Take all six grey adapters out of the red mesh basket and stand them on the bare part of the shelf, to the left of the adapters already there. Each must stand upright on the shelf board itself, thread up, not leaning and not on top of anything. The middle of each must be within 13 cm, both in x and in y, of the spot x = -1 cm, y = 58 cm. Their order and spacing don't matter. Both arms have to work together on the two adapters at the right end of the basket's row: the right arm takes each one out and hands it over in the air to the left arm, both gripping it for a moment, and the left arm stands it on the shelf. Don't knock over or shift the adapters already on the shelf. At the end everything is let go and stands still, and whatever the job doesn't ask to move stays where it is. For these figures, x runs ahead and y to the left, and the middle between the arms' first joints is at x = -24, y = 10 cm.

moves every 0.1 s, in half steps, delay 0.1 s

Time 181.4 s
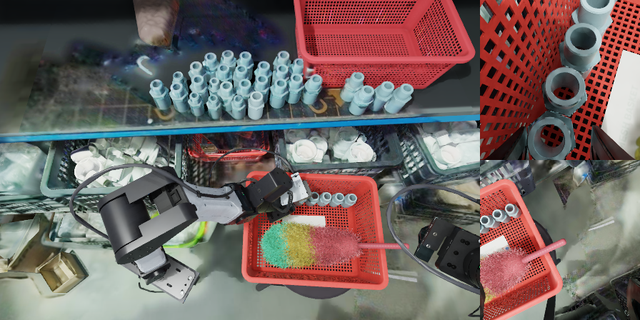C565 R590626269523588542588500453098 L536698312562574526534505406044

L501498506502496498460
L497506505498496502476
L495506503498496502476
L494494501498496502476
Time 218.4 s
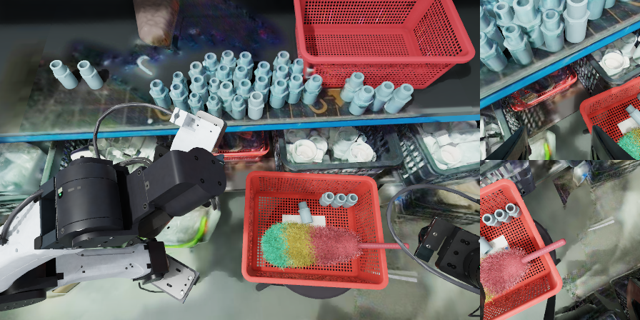C565 R590626269523588542588499453098 L488614306531563571590505456044

L677542486502546489500
L679554488500548490500
L680562490498548490500
L670570494498544488500
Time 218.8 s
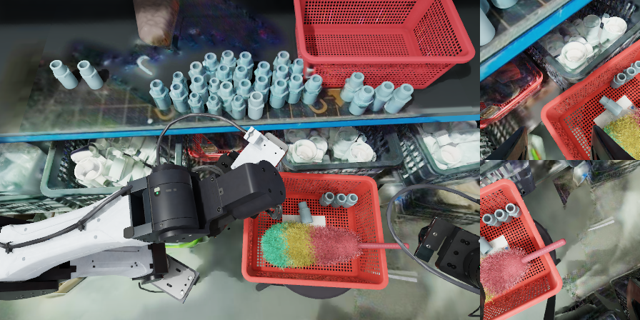C565 R590626269523588542588499453098 L511628304541568561578508438044

L667574497500542488500
L658586503500536490500
L653592510500534490500
L644596517502530489500
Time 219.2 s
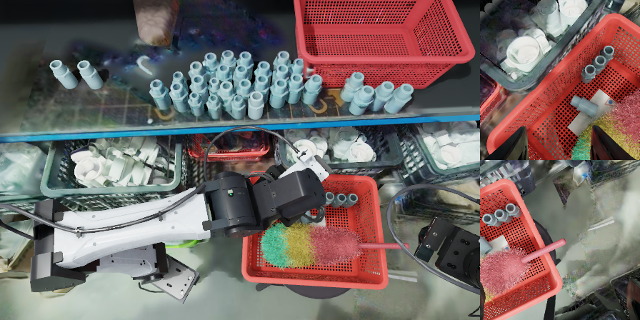C565 R590626269523588542588499453098 L532647303549573548564507424044

L637600523502526487500
L624598526503522485500
L612594528505518485500
L594580530507514482500
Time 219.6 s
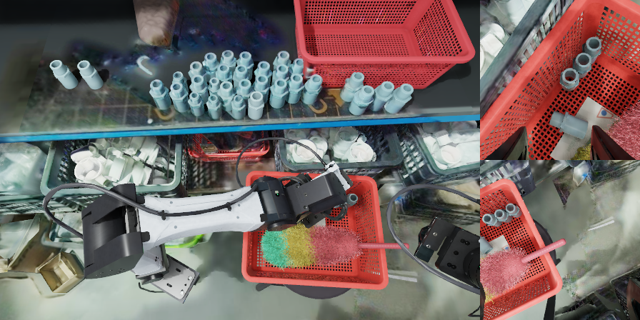C565 R590626269523588542588499453098 L547669305550577539554507416044

L584568532507512482500
L570552531507508482500
L559542529507506482500
L548528523507504484500
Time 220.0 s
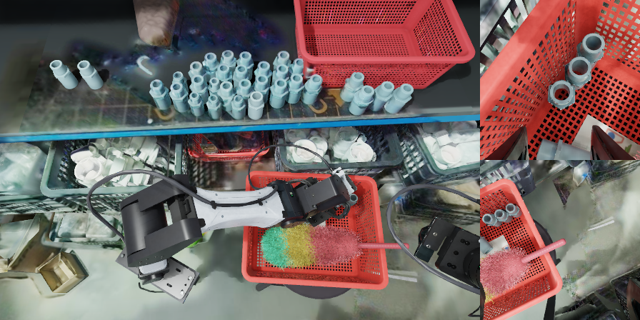C565 R590626269523588542588499453098 L555683308553577536550506414044

L539520521507502486500
L534506516505502487500
L527500513506500489500
L523496512504500491500
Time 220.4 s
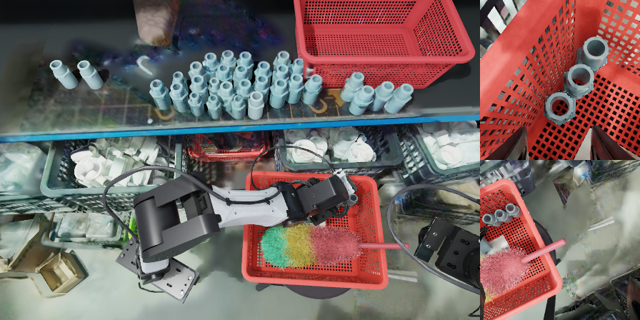C565 R590626269523588542588499453098 L558687310555575536549505413044

L520498510504500491500
L518500511505500493500
L518500511505500493500
L518500509505500493500
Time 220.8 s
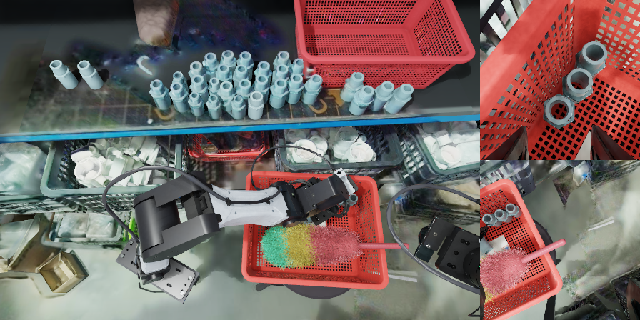C565 R590626269523588542588499453098 L558687310556575536549505413044

L518500509505500493500
L516502509505500493500
L516502509505500495500
L516500509503500495500
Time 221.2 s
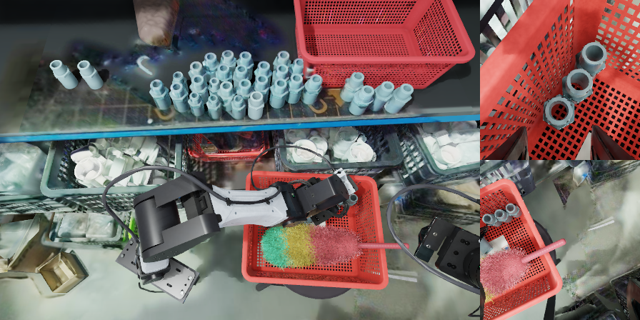C565 R590626269523588542588499453098 L558687310556574536549505413044

L518500509505500495500
L518500509503500495500
L518500511503500495500
L523506514503500493500
L528512517505500495500
L535524521505500493500
L544528524505500493500
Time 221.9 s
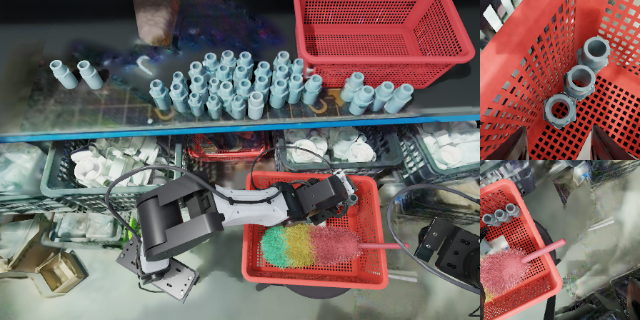C565 R590626269523588542588499453098 L558690310555576535549505413044

L546526525506500489500
L548522523505500487500
L543512520507500484500
L539508519507500486500
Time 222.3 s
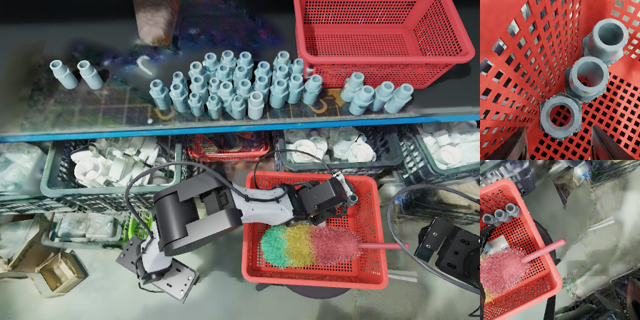C565 R590626269523588542588499453098 L560697312554577535549505413044

L534498518507500486500
L530494516506500489500
L528492515506498489460
L525492513506498491460
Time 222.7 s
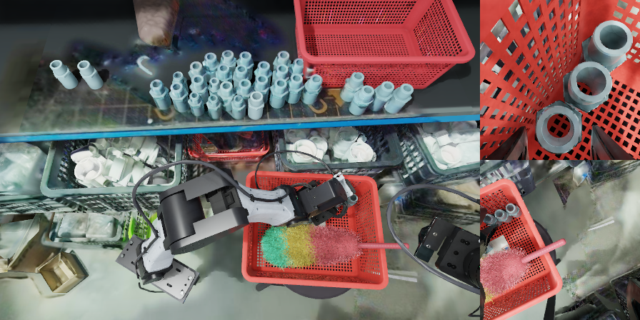C565 R590626269523588542588499453098 L561699312555576535549505413037

L525494511504498491470
L523494512504498491470
L522482510504498491470
L522472510504498491490
L520450506504498491490
L517426503504498491490
L509392496506498491490
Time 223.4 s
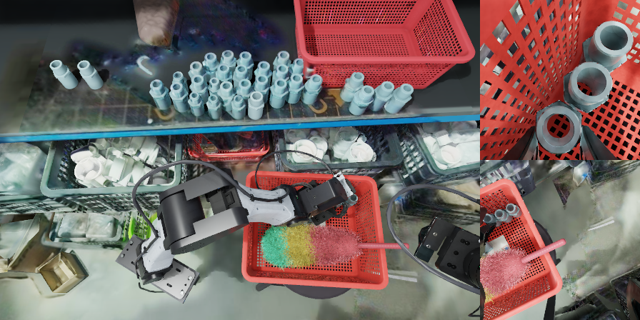C565 R590626269523588542588499453098 L560698312554577535549505413030

L507362494507500486490
L498342492507498486490
L489340486506498489490
L482356483505498493490
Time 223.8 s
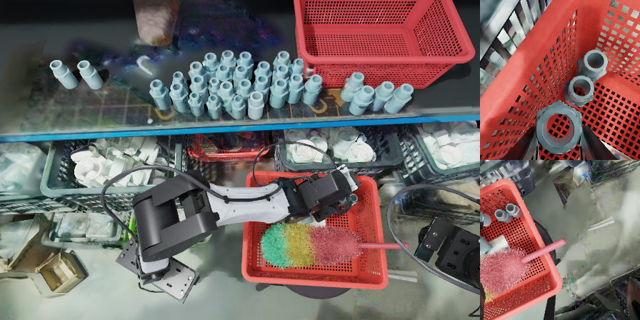C565 R590626269523588542588499453098 L559681311557574535548505413030

L476374484504496497490
L477400488
L480416492
L489460496504496497490
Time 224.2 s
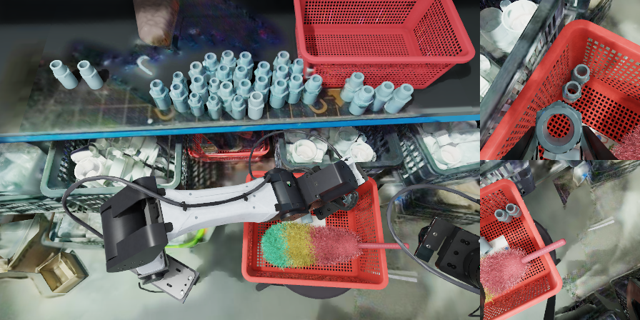C565 R590626269523588542588499453098 L555664308557574535548504412030

L500492500505496495490
L507500505505496493490
L511496506505496493490
L520478508506496489490
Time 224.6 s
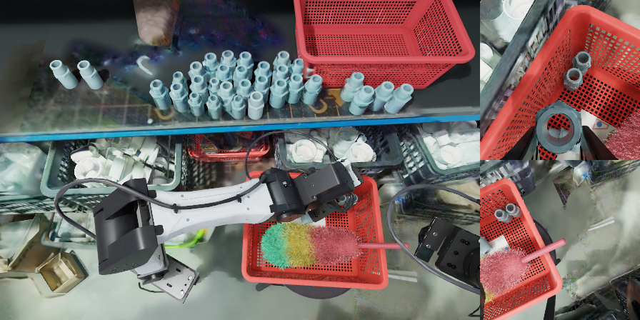C565 R590626269523588542588499453098 L551665307555576534548505412030

L522474508505496487490
L522474510505496487490
L522474508505496487490
L522474508507496486490
L522474510507496486490
L522474510507496486490
L522476508505496487490
L520476508506496489490
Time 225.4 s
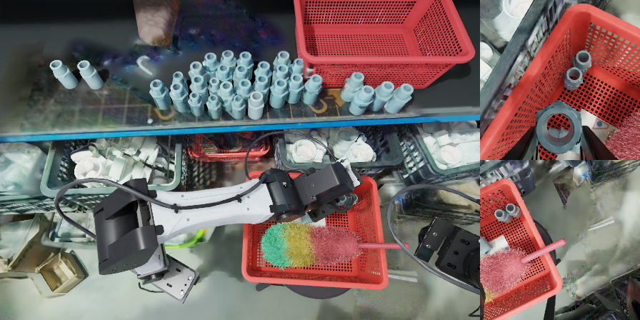C565 R590626269523588542588499453098 L551665307555576534548505412030

L520476508506496489490
L520476508506496489490
L512464508507494486490
L501454506507492486490
R493508507502504500500 L487438505507488484490
R487516517504508499500 L474428503507486484490
R477526527507512496492 L453418501505482487490
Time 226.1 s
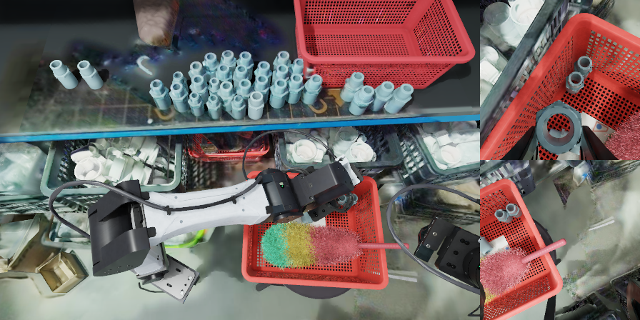C565 R589628269523588542588500452098 L550659307557573538551505414030

R473528536511518494492 L438414498506480489490
R471536549516526491487 L416406499506474491490
R471542559522534489491 L402396500506470491490
R468556574526542487485 L386390503507464493490
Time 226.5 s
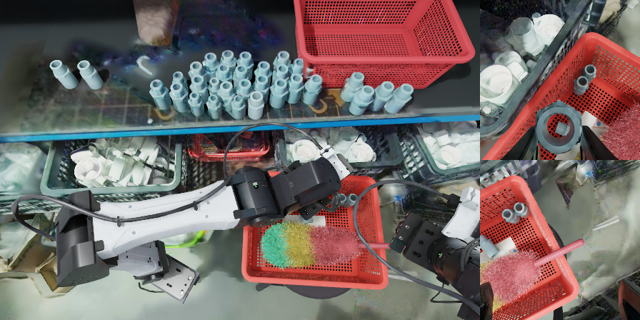C565 R582635274525587542586499450085 L541647306558569544558503418030

R467562586529550484490 L378384504507460493490
R467574599535556481483 L371380510507458493490
R471582606538562478488 L364382512509454492490
R481596608538564476484 L354392515507450494490
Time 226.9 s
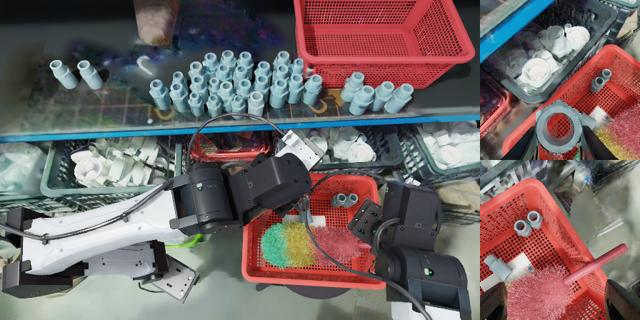C565 R571650285537583542579497438065 L523629305554564555571502429030

R487600609540564476490 L346402517507448496490
R500594598538556478489 L339414523508446498490
R507586586539548480494 L332424528508442500490
R516572570533538483494 L327436533507438503490
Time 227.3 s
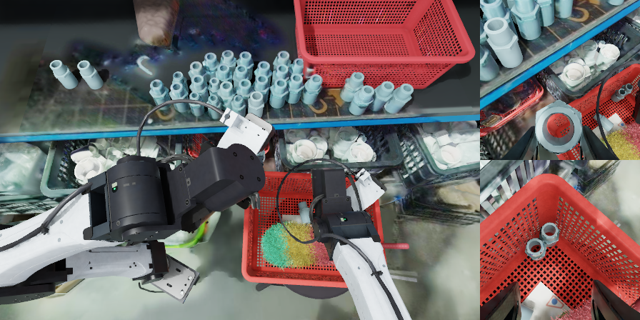C565 R566671300554575538562494422048 L502612306543560567584499446030

R520566557530530486500 L320446539507434505490
R521554545524522489500 L319462543506432507490
R521548532518514490500 L317474543504432507490
R521534522513510491500 L324480548501436506490
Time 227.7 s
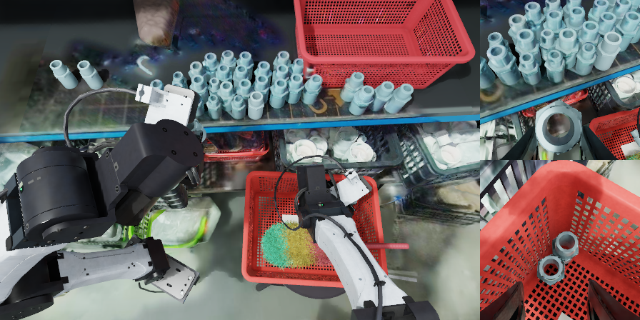C565 R567683308562569537552499415044 L475603313518558580598499478030

R522526516511508492500 L339482551501442506490
R518514509507506493500 L365486566496454503490
R516508501505506493500 L391486587494466501490
R514504497501506494500 L429496625487480498490
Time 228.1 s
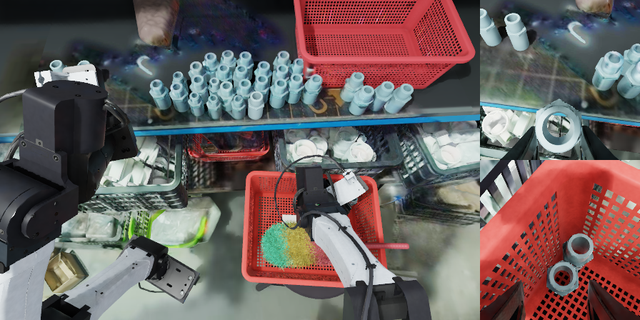C565 R568687311563567540551503414044 L442602318479560577597501525030

R511504494499506494500 L454502654485490495490
R513504491498504492500 L486512662484498491490
R513504493498506492500 L498516651483498489490
R513504493498506492500 L507518625485498489490
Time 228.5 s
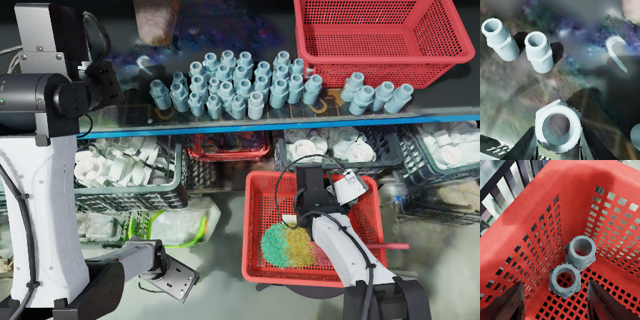C565 R568687311563567541551504414044 L433608340473573563593504536030

R513506491496506493500 L506512599490494490490
R511506492497504495500 L502524559492494491490
R511504492499504494500 L501538535493496493490
R511504492499504494500 L501540514495496495490
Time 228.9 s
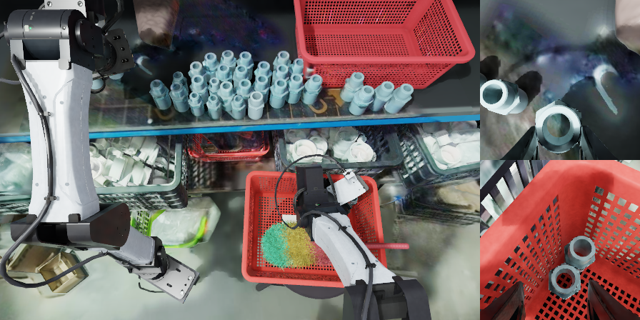C565 R568687311563566540551504414044 L434612356475579557593503537030

R511504492499504494500 L500534512
R511504492497504495500 L498514513507498496490
R511504492497504495500 L498498513514498497490
R511504492497504495500 L498492513514498497490
